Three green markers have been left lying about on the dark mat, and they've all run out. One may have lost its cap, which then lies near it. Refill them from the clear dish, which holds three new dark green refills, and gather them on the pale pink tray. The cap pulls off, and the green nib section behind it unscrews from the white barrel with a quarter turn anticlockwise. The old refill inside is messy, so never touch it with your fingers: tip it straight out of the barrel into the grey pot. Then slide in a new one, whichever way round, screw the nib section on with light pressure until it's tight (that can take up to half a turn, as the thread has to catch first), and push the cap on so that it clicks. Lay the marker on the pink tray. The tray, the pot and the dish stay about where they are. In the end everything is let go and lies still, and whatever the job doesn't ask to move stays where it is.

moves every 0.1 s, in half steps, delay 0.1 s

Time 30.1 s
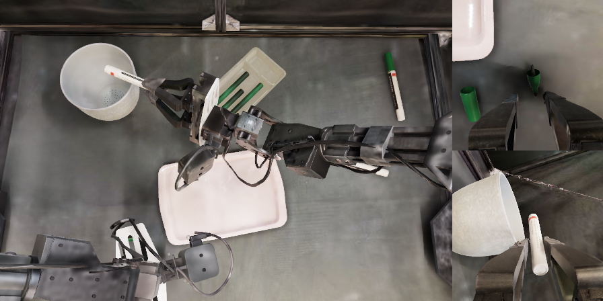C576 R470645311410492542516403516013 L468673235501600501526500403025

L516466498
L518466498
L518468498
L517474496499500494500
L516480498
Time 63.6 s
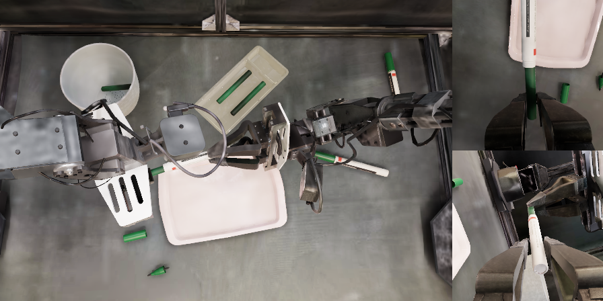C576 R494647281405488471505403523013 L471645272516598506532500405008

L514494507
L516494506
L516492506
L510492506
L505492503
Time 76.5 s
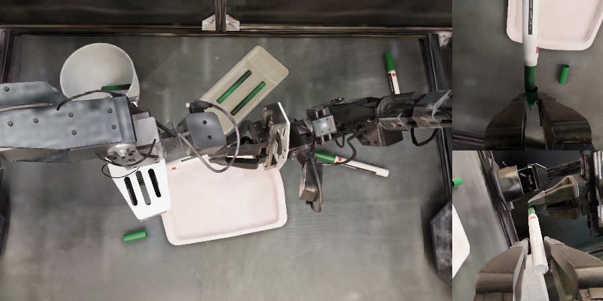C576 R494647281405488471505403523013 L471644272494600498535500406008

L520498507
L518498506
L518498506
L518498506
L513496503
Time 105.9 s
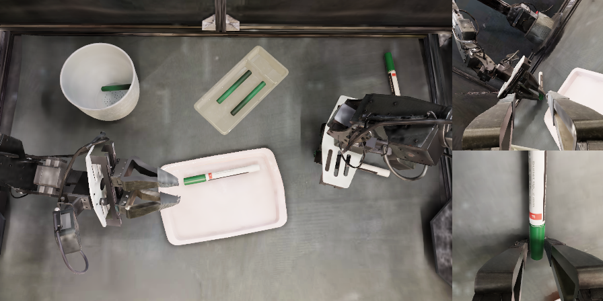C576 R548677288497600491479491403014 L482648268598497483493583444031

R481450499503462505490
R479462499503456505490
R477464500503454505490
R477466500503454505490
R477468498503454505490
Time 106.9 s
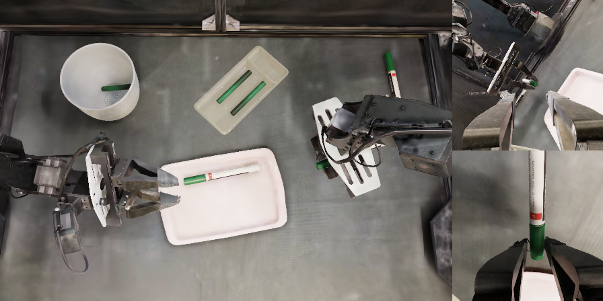C576 R544668282504600491545490411014 L482648268598497483493583444031

R474470494504454507490
R474470494504454507490
R472468497504454507490
R472468497504454507490
R472470495504454507490
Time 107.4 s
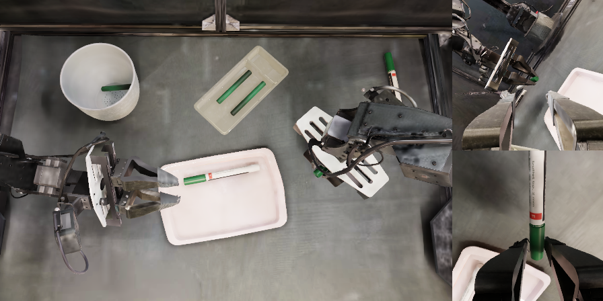C576 R541665278507599493576490435014 L482648268598497483493583444031

R472468495504454507490
R472468495504452507490
R472470495504452507490
R472470495504454507490
R472468497504454507490
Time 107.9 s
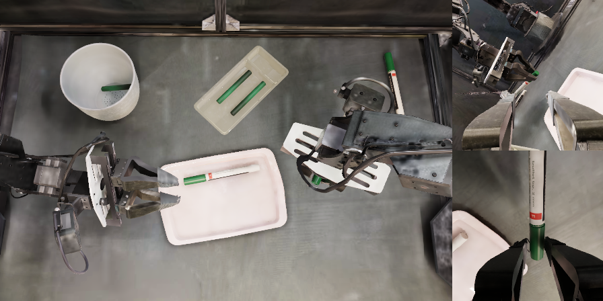C576 R539663274510599495594489466014 L482648268598497483493583444031

R472466497504454507490
R472468495504454507490
R470466495504454509490
R471468493502454510490
R472466495502454510490
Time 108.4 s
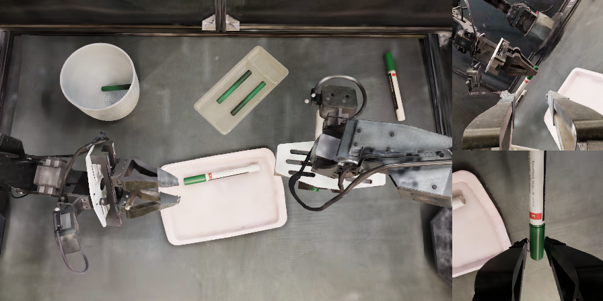C576 R538660271511599498599489498014 L482648268598497483493583444031

R469466493502454508490
R471466493502454508490
R471468493502454508490
R471468493502454510490
R469468491502454510490
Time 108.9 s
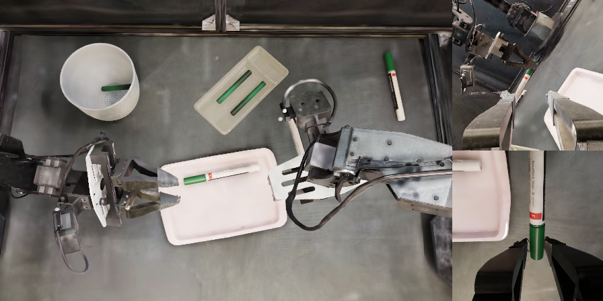C576 R536657267511599501592490537014 L482648268598497483493583444031

R469466491502454510490
R469466491502454510490
R469466493502454510490
R469466493502454510490
R469466491502454510490
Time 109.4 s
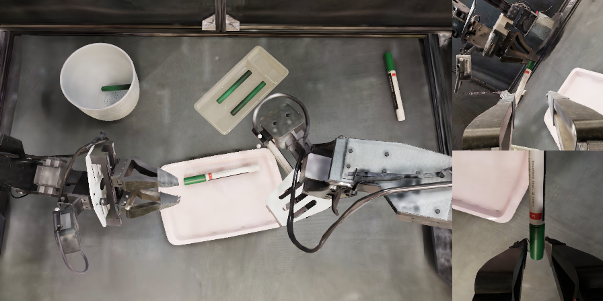C576 R534654264509600504574491567014 L482648268598497483493583444031

R469466491502454508490
R471468491502454508490
R469470493502454508490
R467472492502454508490
R467472492502454508490
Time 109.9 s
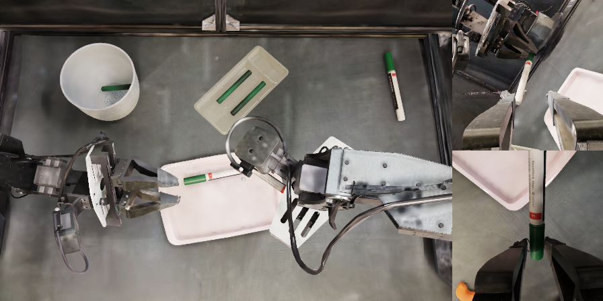C576 R532651261507600507545491589014 L482648268598497483493583444031

R465474492502454508490
R463476493500454508490
R464478495500454506490
R460484498500468508490
R457484501500484508490
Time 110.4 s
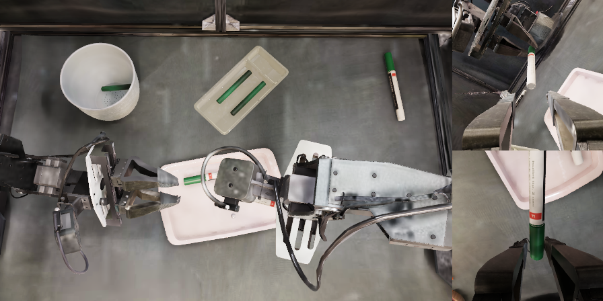C576 R529650259504600508517491598014 L482648268598497483493583444031

R461488502500494508490
R462486503500496508490
R463486501500494508490
R463486501500494508490
R465488499502494508490
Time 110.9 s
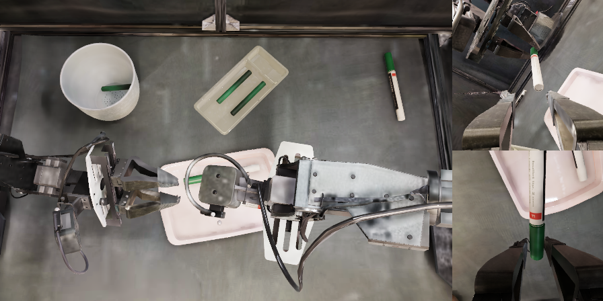C576 R524651259504600508513492599014 L482648268598497483493583444031

R471486499502496508490
R476482502502498508490
R480482503500498508490
R481482505500500508490
R483482504500500508490
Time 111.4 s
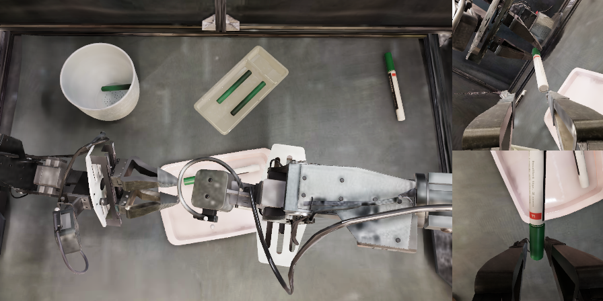C576 R523651259504600508511491599014 L482648268598497483493583444031

R481482505500500508490
R486486503500500508490
R491490504
R494492501
R499492502
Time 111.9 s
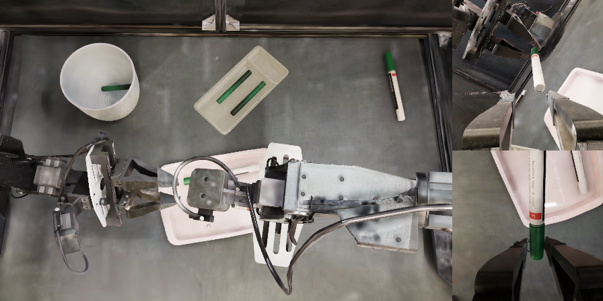C576 R521650259501600508511492599014 L482648268598497483493583444031

R499492502
R499494502
hold
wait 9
L521502495500504500500
L538506488500506502500
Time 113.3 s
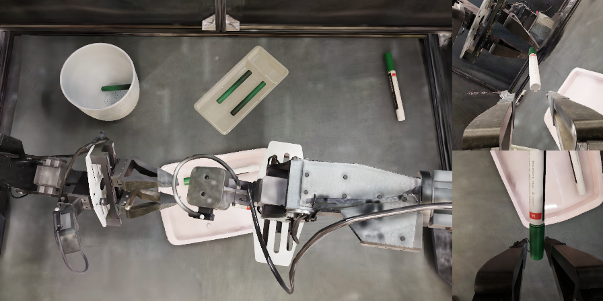C576 R521649259500600508512492599014 L483648268598498483492583444031

L548504486500508502500
L537500484500508500500
L532498490
L531498492
L531496492
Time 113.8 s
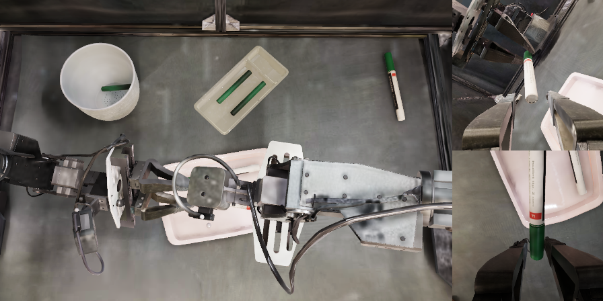C576 R521649259500600508512492599014 L489649266598499480489582444031

L529496493
L527496493
L525496494
L525494494
L523494494
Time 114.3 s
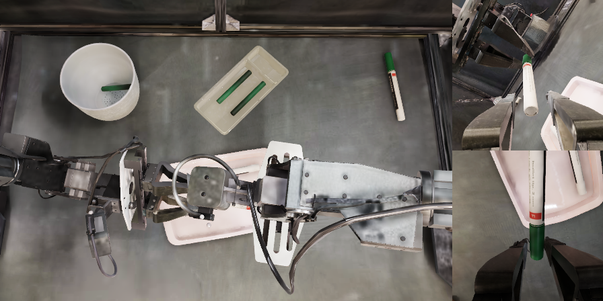C576 R521649259500600508512492599014 L494649265598499480489582444031

L519494493
L513494495
L509494496
L510492498
L510492498
L510492498
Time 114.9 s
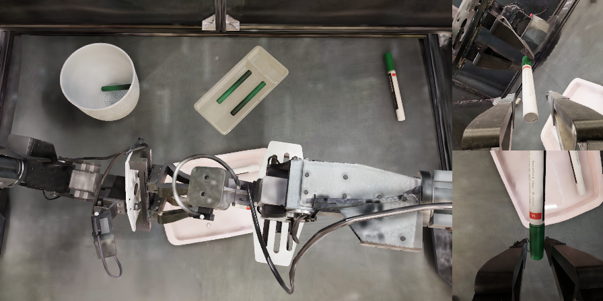C576 R521649259500600508512492599014 L495649265598499479489582444031

L507496496
L503498497
hold
hold
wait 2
L502498500500500500468
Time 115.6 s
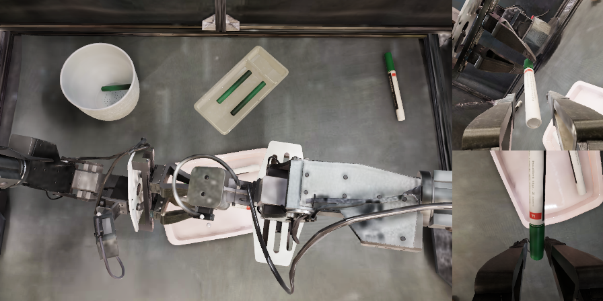C576 R521649259500600508512492599014 L496649265598498479489582444031

L500498498500500500468
L500500500500500500482
L500500500500500500488
L500498500500500500488
L500498500500500500488
R510500498
R524500496
R544502493
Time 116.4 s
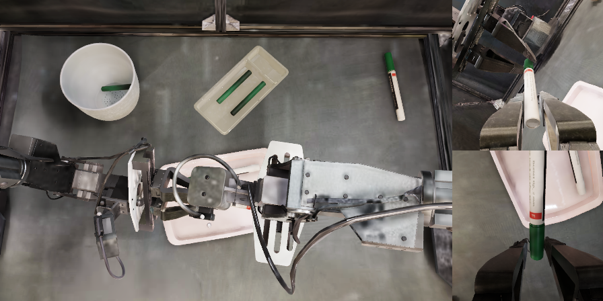C576 R522649259499600508512492599014 L496649265598498479490582444013

R560504491
R568520499
R568532510
R560550524
R550560533
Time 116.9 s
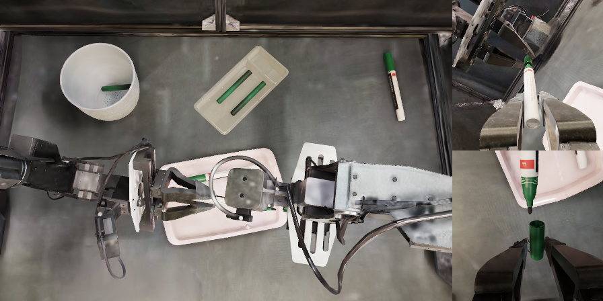C576 R535654261499600509511491599014 L496649264598499479489582444013

R542568537
R542570537500500498490
R540572537
R540576535
R536580528499500496490
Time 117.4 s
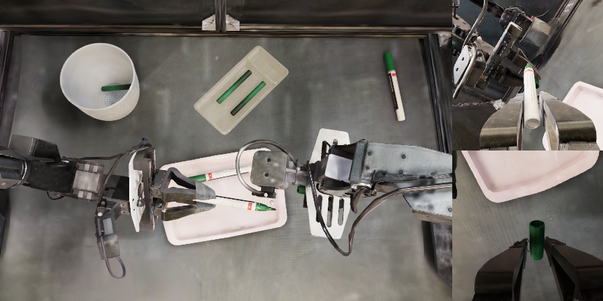C576 R541665270497599510511491599014 L496649264598498479489582444013

R532582521
R523572511
R517562502
R514548497
R515540494
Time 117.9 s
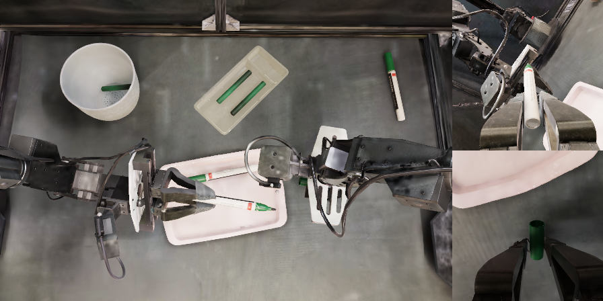C576 R543676273497599510512490599014 L496648264598498479489582444013

R515530494
R513520495
R513516495497500497515
R513514495497500497515
R515516494497500495512
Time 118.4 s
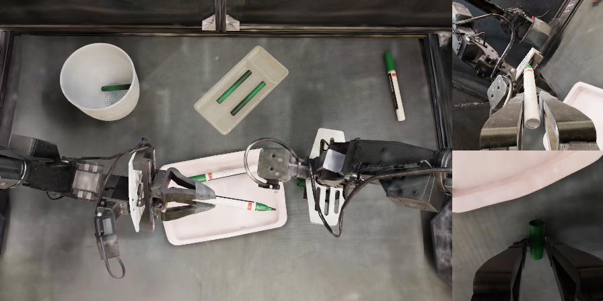C576 R543678273496599510512490599027 L496648264598498479489582444013

R515514494497500495500
R509510496
R507508496
R507508496
R507478496
R507448496
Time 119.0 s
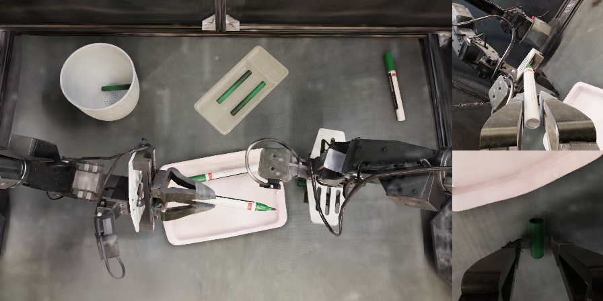C576 R545678272499600509511492599027 L496648264598498479489582444013

R501450498
R481438499
R472428495
R472440495
R468440487502500501500
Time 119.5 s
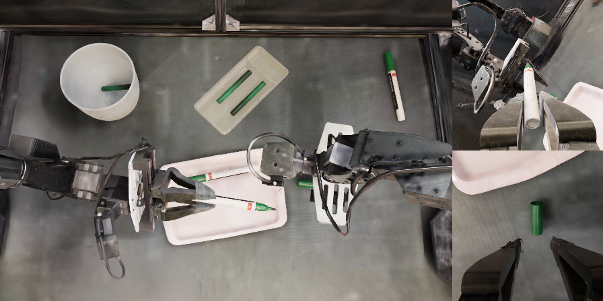C576 R544667272500600508512492599027 L496648264598498479489582444013

R459432486
R464444486
R464440486
R459430486500500502500
R464442488
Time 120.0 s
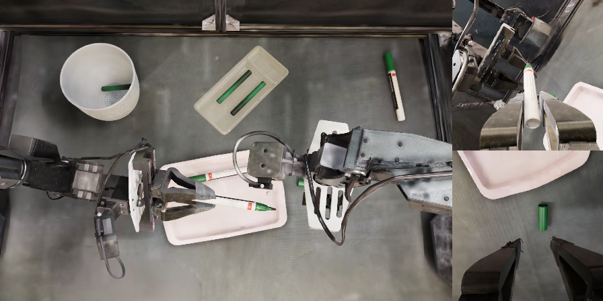C576 R538655269502600508512492599027 L496648264598498479489582444013

R463440485
R459432484
R466444486
R456454480
R440456476500498500500
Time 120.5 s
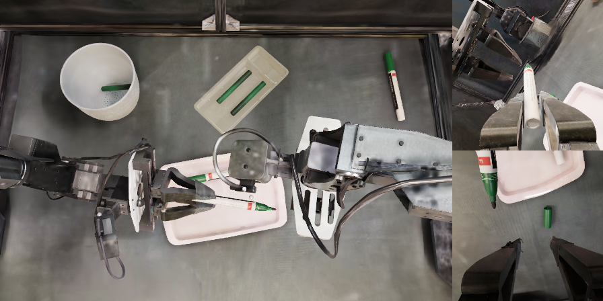C576 R531645266502600508512492599027 L496648264598498479489582444013

R450468480
R451486477
R449496478
R446500474
R460496481
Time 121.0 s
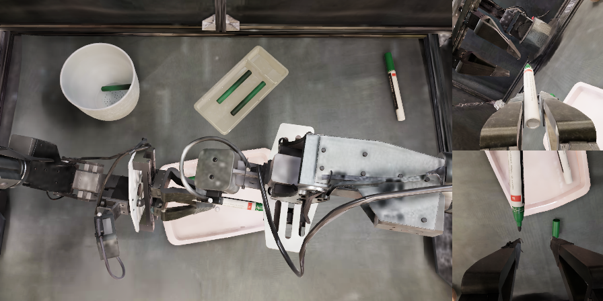C576 R522644262503600508511492599027 L496648264598498479489582444013

R474506488
R482512492
R484514494
R486514493
R490514492
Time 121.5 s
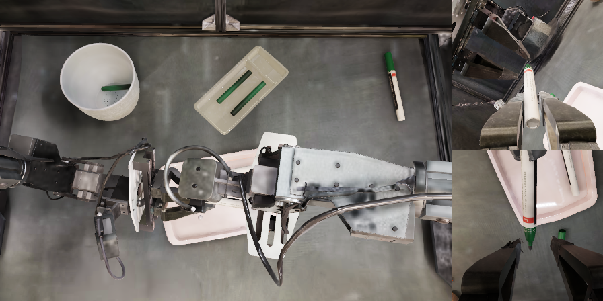C576 R519646261502600508511492599027 L496648264598498479489582444013

R492514492
R494514491
R492514492
R494510493
R496502491
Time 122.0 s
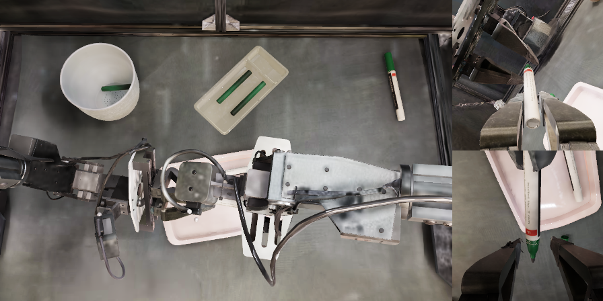C576 R517650261502600508511492599027 L496648264598498479489582444013

R498500492
R499498494
R497498495
R497496495
R497498495
R497498497
hold
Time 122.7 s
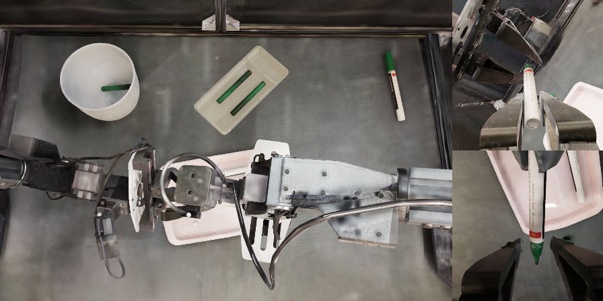C576 R517650260502600508511492599027 L496648264598498479489582444013

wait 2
R498492500500502498500
R498486500
R496490501
R496494501
R496498501
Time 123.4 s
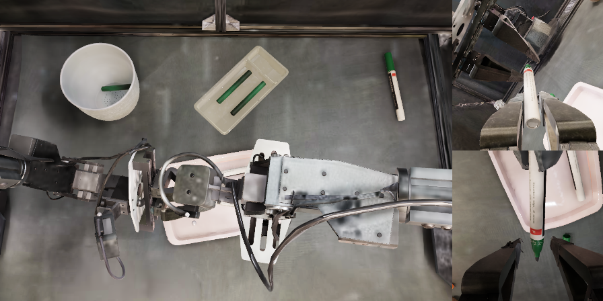C576 R517649260503600508511492599027 L496648264598498479489582444013

hold
hold
hold
R500498500500500500472
R500498500500500500472
R500498500500500500485
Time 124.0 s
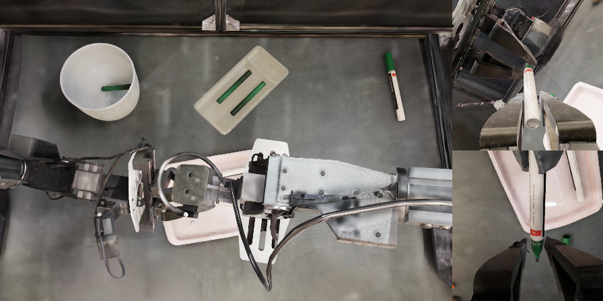C576 R517649260503600508511492599009 L496648264598498479489582444013

R500500500500500500491
R500500500500500500491
R500500500500500500491
R502500500 L500500500459498508490
R504500499 L500502500416498517490
R506500499 L500502500390498522490
R506498499 L500500500388498522490
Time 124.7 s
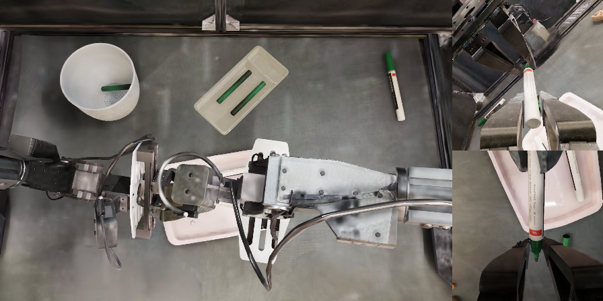C576 R517649260503600508512492599009 L496648263598497480484550415013

R508498500 L498502500388498522490
R510498499 L498502500388500524490
R512498499 L500502500388500524490
R513496501 L500500500390500522490
R513494501 L500500502390500522490
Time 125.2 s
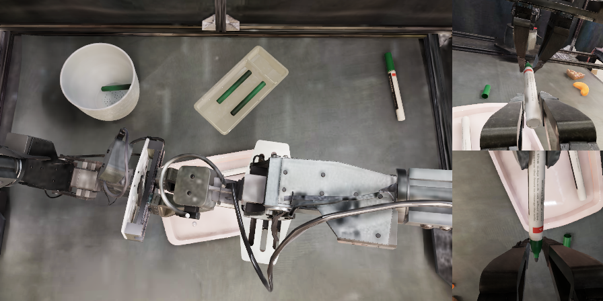C576 R518649259504600507511492599009 L495647262599498484485449415013

R510494499 L501498498390500522490
R511492501 L502498500392500521490
R511492501 L504496499392500521490
R509492502 L506496499435502510490
R505492503 L506496500478502501490
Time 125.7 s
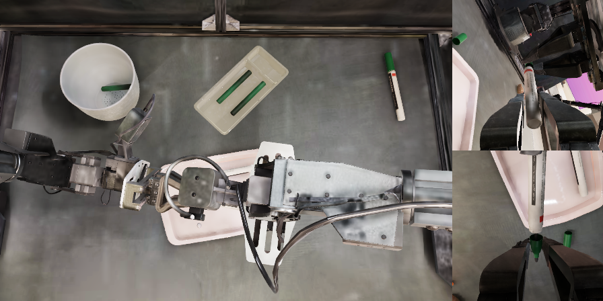C576 R519649259504600507511492599009 L494646263599500486497403474013

R505494503 L508494500
R505494503 L508498500
R505494503 L506500500
R503496503 L506498500
L506500500
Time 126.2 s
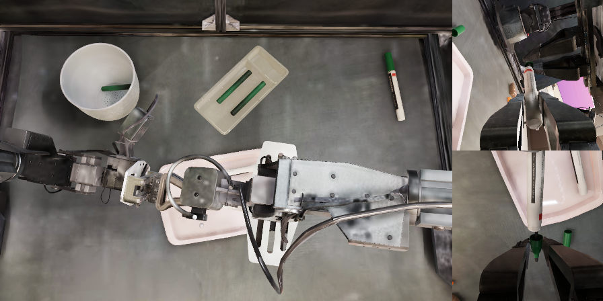C576 R520649259503600507511492599009 L495645263599499485495403475013

L504500499
hold
hold
hold
hold
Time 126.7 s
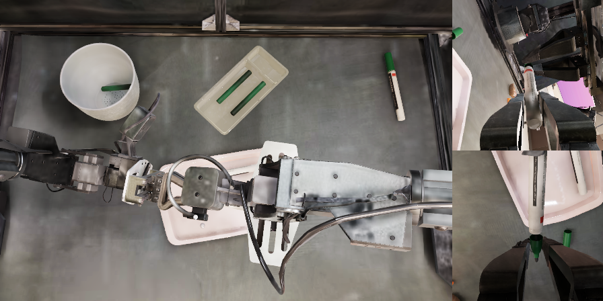C576 R520649259503600508511492599009 L495645263599499485495404474013

R510500498
R520500497
R537504491
R549512483
R550528471
R547542459
